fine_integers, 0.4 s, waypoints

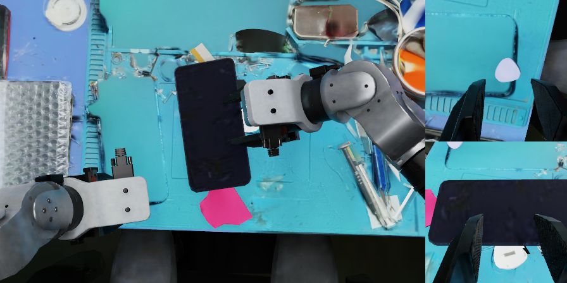R 219 -12 39, -12 81 -58, 99 14 -2, 44. L 118 132 28, 3 -32 -95, -99 -14 2, 40. Camera 146 1 715, 7 2 -100, 0 -100 -2
21902,-1212,3860,-15129,-17269,-7667,4387,11807,13186,2772,21878,-18970,3435,3960

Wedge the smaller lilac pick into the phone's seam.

22179,-1437,3809,-15228,-17315,-7729,4490,11531,13480,985,21838,-19057,3387,4000
